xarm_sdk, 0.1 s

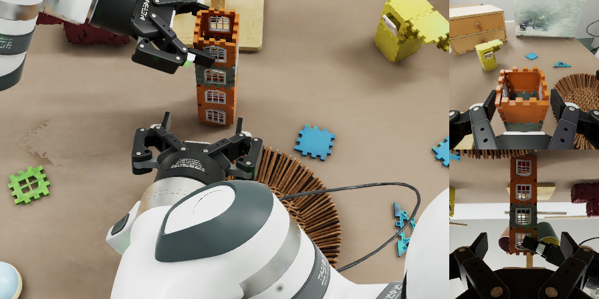R 444 45 167, 91 -7 -40, 7 100 0, 87. L 569 39 174, -7 -91 -40, -100 8 0, 75. Camera -7 2 867, 50 2 -86, 4 -100 0
right.set_servo_cartesian([444.4, 45.3, 167.0, -179.4, 66.1, 176.4])
right.set_gripper_position(845)
left.set_servo_cartesian([569.2, 38.6, 174.2, -179.3, -66.2, -94.9])
left.set_gripper_position(725)

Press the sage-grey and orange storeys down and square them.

right.set_servo_cartesian([444.3, 45.1, 167.1, -179.3, 66.1, 176.5])
right.set_gripper_position(850)
left.set_servo_cartesian([570.2, 39.4, 172.3, -179.4, -66.1, -95.1])
left.set_gripper_position(731)
